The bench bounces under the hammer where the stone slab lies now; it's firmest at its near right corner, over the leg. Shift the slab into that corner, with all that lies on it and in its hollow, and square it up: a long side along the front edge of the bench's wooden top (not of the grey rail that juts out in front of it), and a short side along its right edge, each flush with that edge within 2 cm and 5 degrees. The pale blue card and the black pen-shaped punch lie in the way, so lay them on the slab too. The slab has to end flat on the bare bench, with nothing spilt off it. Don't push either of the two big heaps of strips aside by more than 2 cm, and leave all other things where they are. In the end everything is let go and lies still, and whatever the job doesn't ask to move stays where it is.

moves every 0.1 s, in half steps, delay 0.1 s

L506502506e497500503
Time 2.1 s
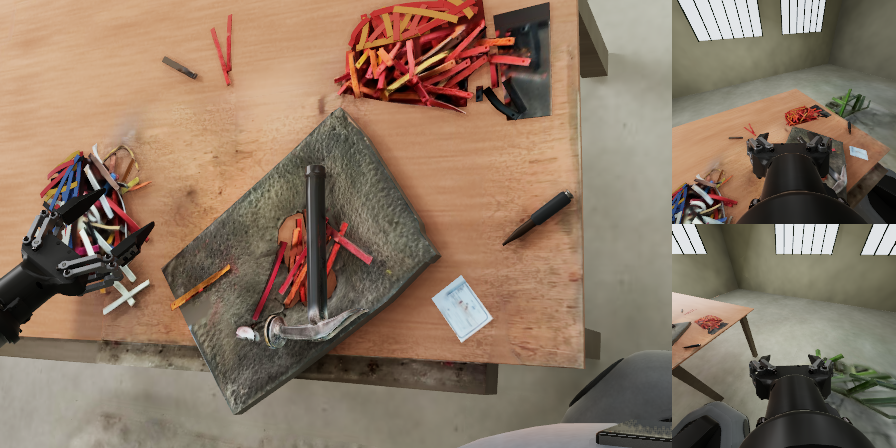C559 R601653283477558578595497530090e585626143 L344652301542557571585503447090e359626173

L528504525500506500500e488498517
L562508550499516498500e476498537
L597512573499522498500e466494557
L624518586498526499500e462490570
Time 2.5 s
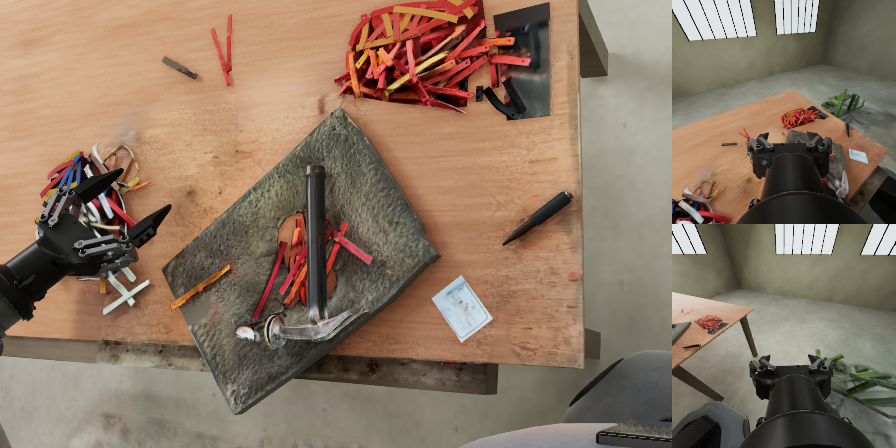C559 R601653283477558578595497530090e585626143 L352653308547557568581502442090e356626178

L652522586496532501500e457482585
L675526578493536504500e457474600
L688532563491538508500e461464609
L695538540489540509500e465450615
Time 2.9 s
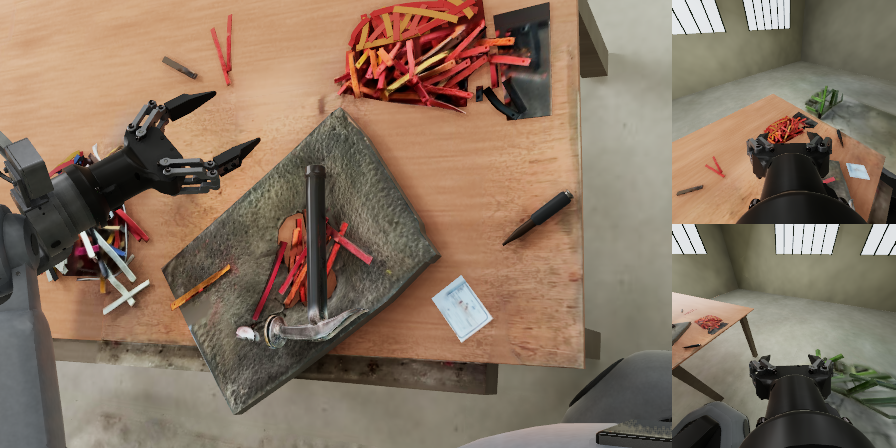C559 R601653283477558578595497530090e585626143 L383658325559560554567501425090e348621195

L688548515485540514500e473436617
L672560490485538521500e483424618
L646568465484534524500e493412611
L614578441481530530500e506402604
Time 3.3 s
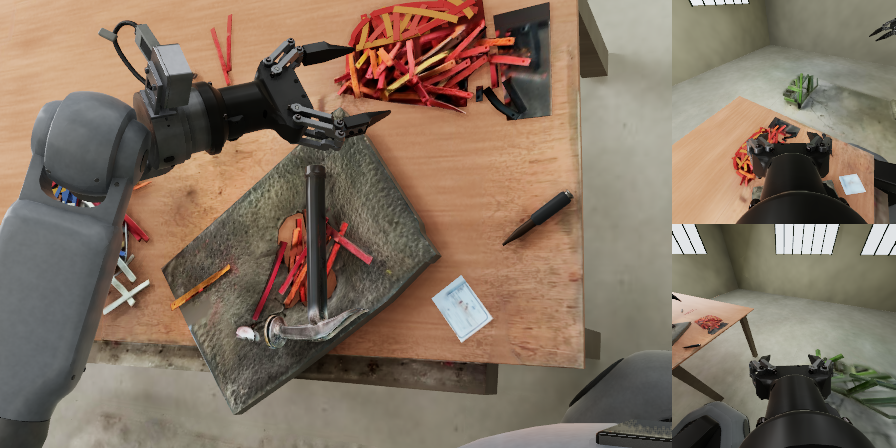C559 R601653283477558578595497530090e585626143 L416666329563570534547500412090e343610217

L577586425481526534500e517396597
L533580420484522539500e527386582
L494576417483516541500e537384570
L462568419485512542500e545388558
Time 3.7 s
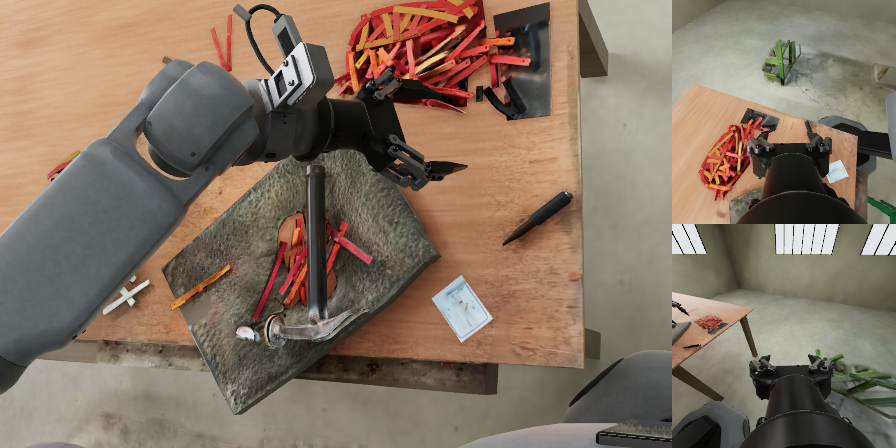C559 R601653283477558578595497530090e585626143 L432685315546588512530498404090e347585238

L435556424487508542500e550394542
L420540432490502541500e551402530
L414526440491500537500e551414520
L415514449493498531500e547426510
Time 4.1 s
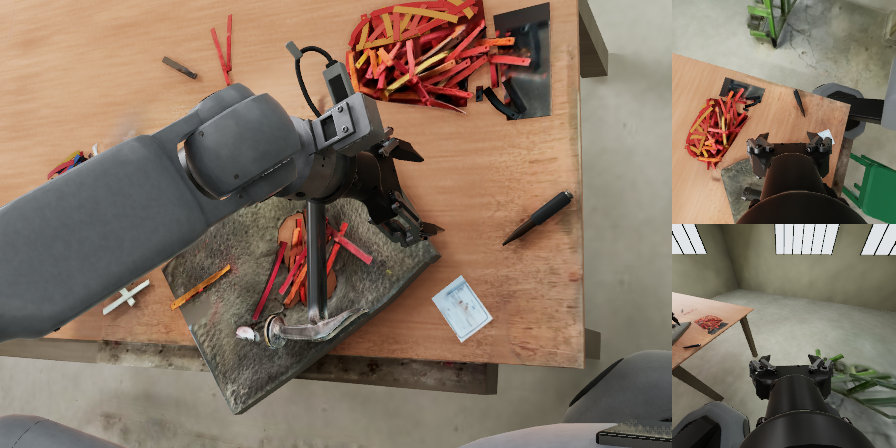C559 R601653283477558578595497530090e585626143 L419695301518598503526498404090e357564247

L424506460496498526500e541440504
L442500472498498520500e531458501
L466498481498498512500e517476499
L488500492e506490500
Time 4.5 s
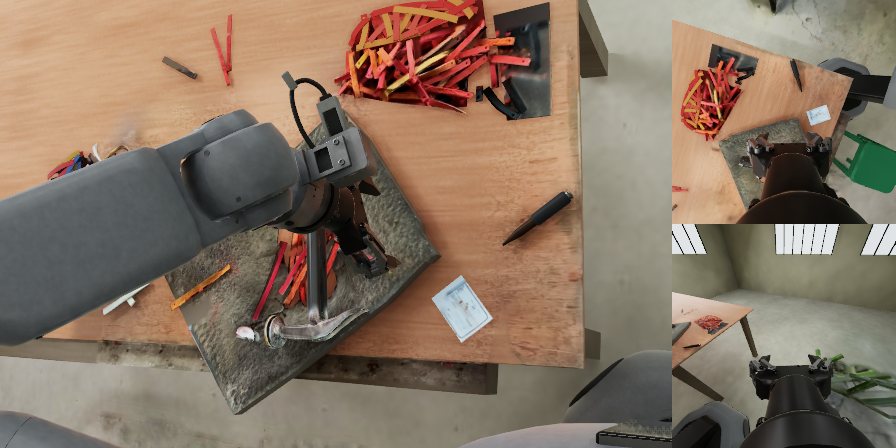C559 R601653283477558578595497530090e585626143 L405696294501600501528501404090e364553248

hold
hold
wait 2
L529506502501494498493
L557512505502488494493
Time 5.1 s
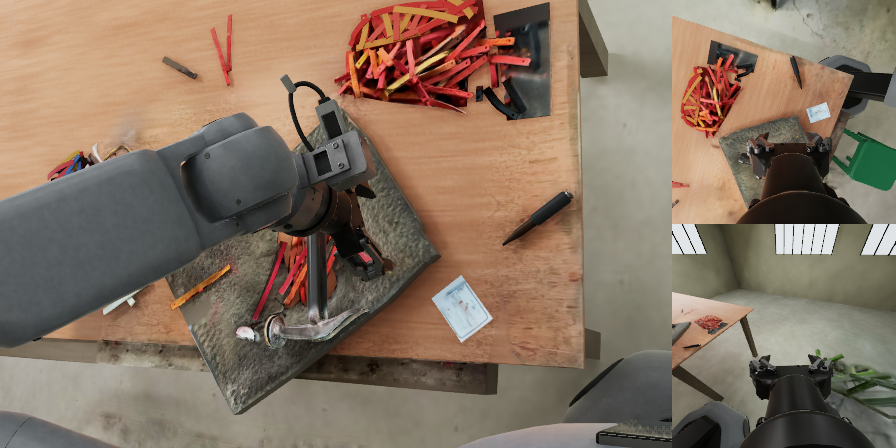C559 R601653283477558578595497530090e585626143 L405696293500600501529501404089e365553249

L546510501502494494495e526492537
L548510502501496496489e540480546
L555512506501492498490
L556514500499492496493
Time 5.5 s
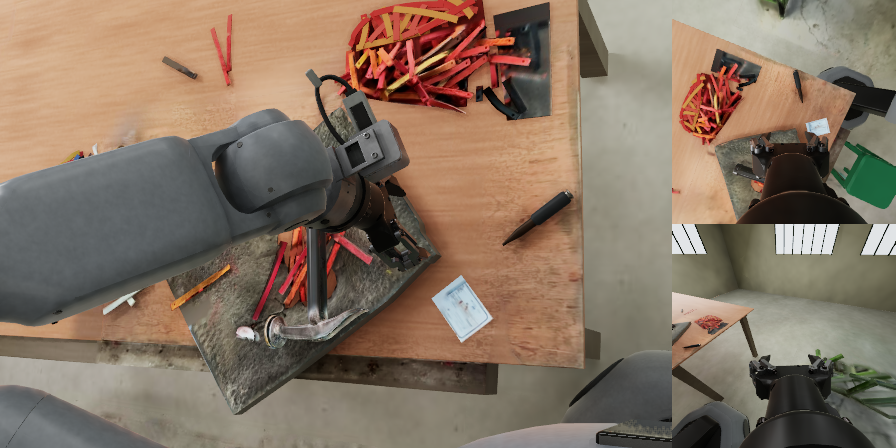C559 R601653283477558578595497530090e585626143 L414698295503600503535502406080e368553255

L559512505502492494489e542494548
L567514506502490494490e558484557
L553512504501492496493
L558514503502492494489
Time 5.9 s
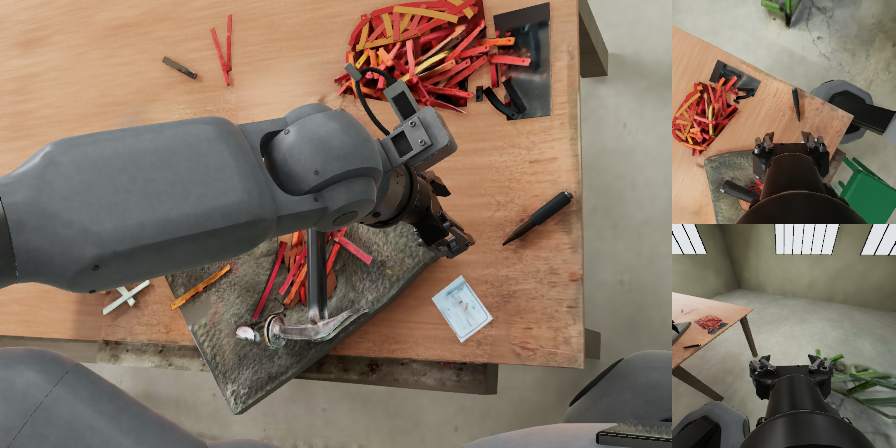C559 R601653283477558578595497530090e585626143 L427701296506600504543501410066e375553265

L567514506504490495490e563492553
L560512503501492496494e577480550
L547518504501494498488
L546522508504490495489
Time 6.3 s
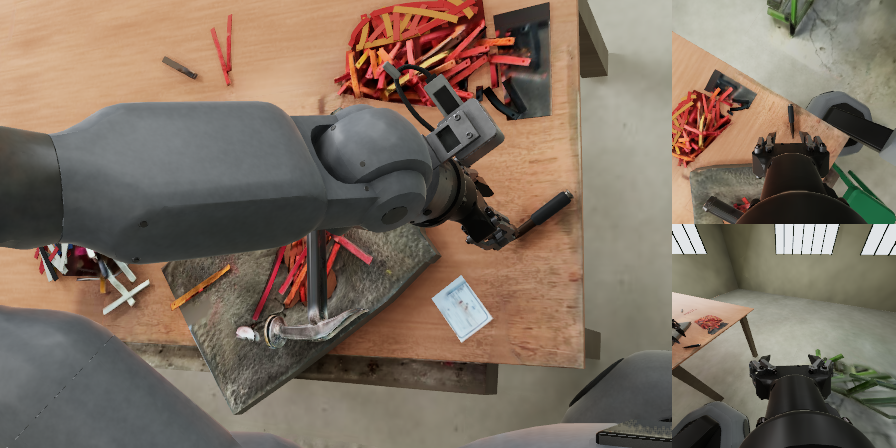C559 R601653283477558578595497530090e585626143 L439703296509599506549501413055e386552274

L544520505502492494493e541510536
L533514502501494496500e544500528
L515518505
L508522500
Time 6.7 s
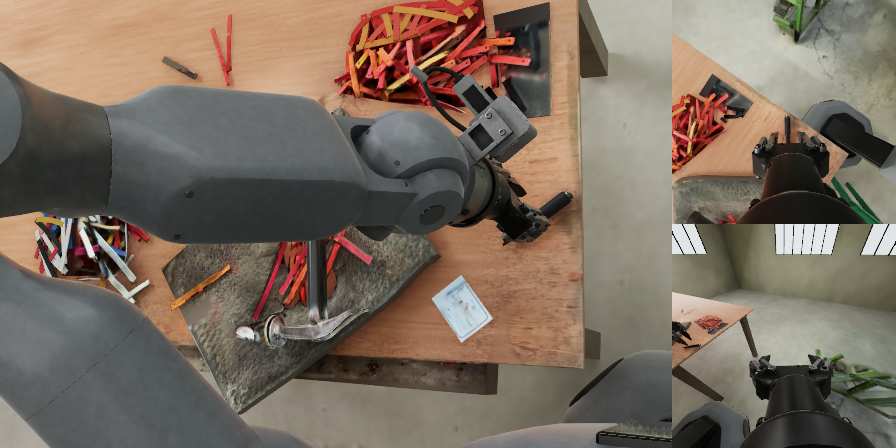C559 R601653283477558578595497530090e585626143 L447707298512599508555501416045e393555281

L506522502
L505518504
L505514504
L505512504
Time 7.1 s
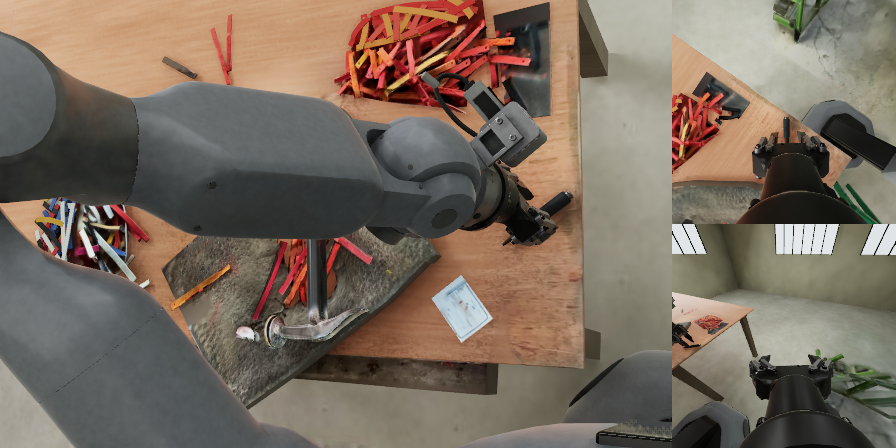C559 R601653283477558578595497530090e585626143 L448711297512599508555500416045e395558284

L505510504
L503510503
L503510503
L503506503
